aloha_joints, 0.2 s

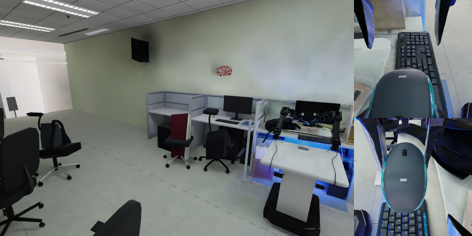R joints 15 114 106 -57 -57 -62, 410 -67 249, 4 86 -51, 100 -4 0, 85. L joints -16 117 105 -48 60 60, 413 27 232, -3 -90 -44, -100 3 -1, 59. Camera -2638 73 901, 79 56 -24, 58 -82 0
[-0.288, 2.038, 1.830, -0.845, 1.045, 1.052, 0.67, 0.256, 1.985, 1.847, -0.987, -0.986, -1.076, 0.97]

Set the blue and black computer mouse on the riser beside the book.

[-0.288, 2.038, 1.830, -0.845, 1.045, 1.052, 0.21, 0.256, 1.982, 1.857, -0.994, -1.008, -1.083, 0.98]
